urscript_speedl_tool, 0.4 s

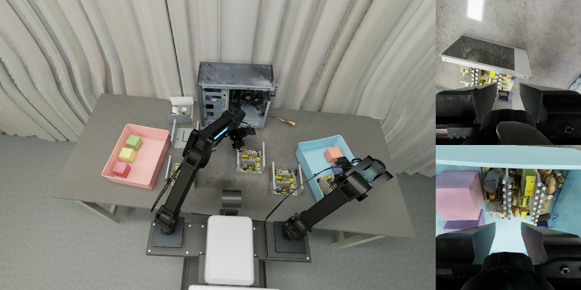R 583 1045 429, -8 94 32, -97 0 -26, 34. L 108 1026 619, 31 95 2, -17 3 98, 31. Camera 1146, 0 86 51, 100 0 0

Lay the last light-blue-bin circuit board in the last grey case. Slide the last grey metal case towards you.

speedl(in_tool([0.000, 0.000, 0.000, 0.00, 0.00, 0.00]), a=5) # right
rq_move(151) # right
speedl(in_tool([0.218, 0.142, -0.076, -0.45, 0.11, -1.61]), a=5) # left
rq_move(159) # left
